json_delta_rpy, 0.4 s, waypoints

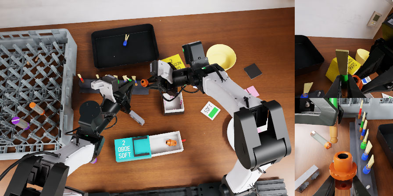R 368 -16 147, 9 88 -47, 100 -9 4, 19. L 358 47 188, 76 -64 -8, -56 -72 41, 8. Camera 21 11 915, 36 -2 -93, -8 -100 -1

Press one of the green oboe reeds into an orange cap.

{"right": {"position": {"x": -9.4, "y": 13.7, "z": -19.3}, "rotation": {"roll": -0.5, "pitch": 2.7, "yaw": 0.0}, "grip": 0.16}, "left": {"position": {"x": 0.0, "y": 0.0, "z": -0.1}, "grip": 0.02}}
